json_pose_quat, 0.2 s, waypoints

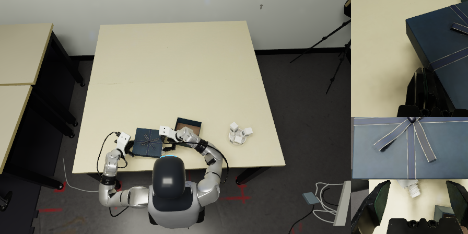R 289 42 101, 4 66 -75, 99 -12 -6, 73. L 300 211 104, 68 -42 -60, -54 -84 -3, 0. Camera -108 -12 1171, 46 -1 -89, -4 -100 -1
{"right": {"position": [0.289, 0.042, 0.101], "rotation": [0.252, -0.707, -0.613, -0.245], "gripper": 0.073}, "left": {"position": [0.300, 0.211, 0.104], "rotation": [0.113, 0.858, -0.257, 0.430], "gripper": 0.000}}

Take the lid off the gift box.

{"right": {"position": [0.278, 0.091, 0.105], "rotation": [0.261, -0.679, -0.632, -0.266], "gripper": 0.072}, "left": {"position": [0.282, 0.240, 0.103], "rotation": [0.133, 0.851, -0.260, 0.437]}}
